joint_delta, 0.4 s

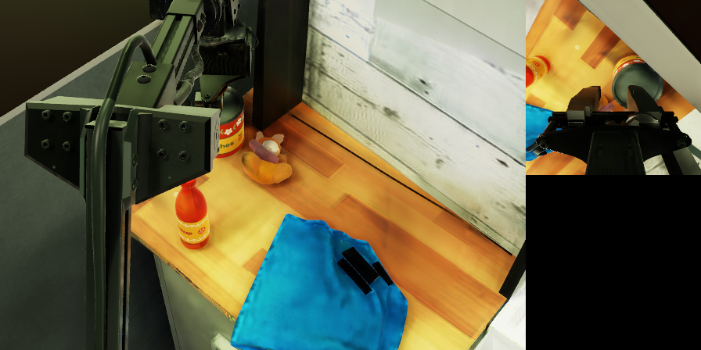R joints 33 36 -24 1 76 84, 363 237 86, -1 0 -100, 79 61 -1, 30. Camera -17 -142 621, 49 40 -77, 63 -77 0

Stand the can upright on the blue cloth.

R502516516496474509498
